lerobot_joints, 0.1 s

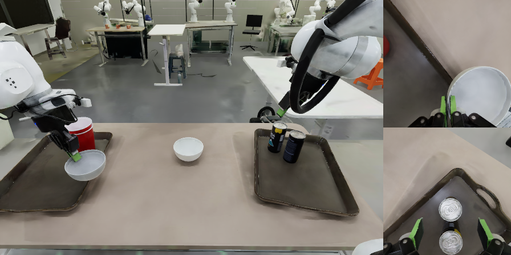R joints -13 -9 11 -129 19 135 -48, 563 -391 187, 28 20 -94, 57 -82 0, 84. L joints -17 -20 9 -148 -13 128 31, 400 312 112, -3 -24 -97, -50 -84 22, 4. Camera -107 -62 551, 84 1 -54, 1 -100 0
{"right_j1.pos": -13.4, "right_j2.pos": -9.3, "right_j3.pos": 11.3, "right_j4.pos": -129.2, "right_j5.pos": 19.4, "right_j6.pos": 135.0, "right_j7.pos": -47.9, "right_grip.pos": 99, "left_j1.pos": -17.3, "left_j2.pos": -20.4, "left_j3.pos": 9.4, "left_j4.pos": -148.0, "left_j5.pos": -13.3, "left_j6.pos": 128.1, "left_j7.pos": 31.1, "left_grip.pos": 5}

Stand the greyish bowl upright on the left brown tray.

{"right_j1.pos": -13.4, "right_j2.pos": -9.3, "right_j3.pos": 11.3, "right_j4.pos": -129.2, "right_j5.pos": 19.4, "right_j6.pos": 135.0, "right_j7.pos": -47.9, "right_grip.pos": 100, "left_j1.pos": -15.7, "left_j2.pos": -19.3, "left_j3.pos": 12.0, "left_j4.pos": -146.4, "left_j5.pos": -12.1, "left_j6.pos": 126.7, "left_j7.pos": 34.4, "left_grip.pos": 0}
